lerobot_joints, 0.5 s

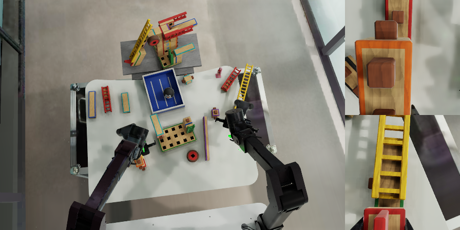R joints 7 108 59 -10 18 31, 431 -287 70, 51 -25 -83, -43 -90 0, 32. L joints -27 108 77 -49 -8 -39, 347 145 102, 20 5 -98, 21 -98 -1, 31. Camera 150 25 1200, 29 -4 -96, -13 -99 0
{"right_j1.pos": 7.2, "right_j2.pos": 108.1, "right_j3.pos": 58.9, "right_j4.pos": -9.8, "right_j5.pos": 18.3, "right_j6.pos": 30.7, "right_grip.pos": 34, "left_j1.pos": -27.1, "left_j2.pos": 107.9, "left_j3.pos": 76.7, "left_j4.pos": -49.3, "left_j5.pos": -8.3, "left_j6.pos": -38.7, "left_grip.pos": 33}

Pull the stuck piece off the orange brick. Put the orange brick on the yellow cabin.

{"right_j1.pos": 7.2, "right_j2.pos": 108.6, "right_j3.pos": 58.7, "right_j4.pos": -8.4, "right_j5.pos": 18.2, "right_j6.pos": 30.6, "right_grip.pos": 16, "left_j1.pos": -27.2, "left_j2.pos": 107.9, "left_j3.pos": 76.9, "left_j4.pos": -49.1, "left_j5.pos": -8.3, "left_j6.pos": -38.4, "left_grip.pos": 16}
